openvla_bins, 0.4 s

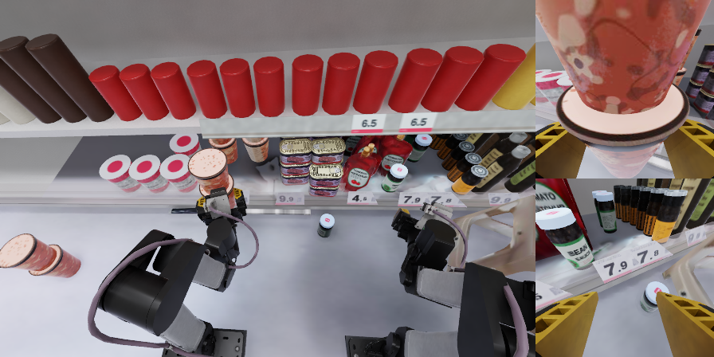R 440 116 679, 48 -44 76, 87 37 -33, 71. L -142 50 706, -23 -76 61, 97 -23 9, 81. Camera 700, -8 -56 -82

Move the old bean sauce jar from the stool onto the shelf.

124 156 135 129 145 151 195 128 128 128 128 128 128 204
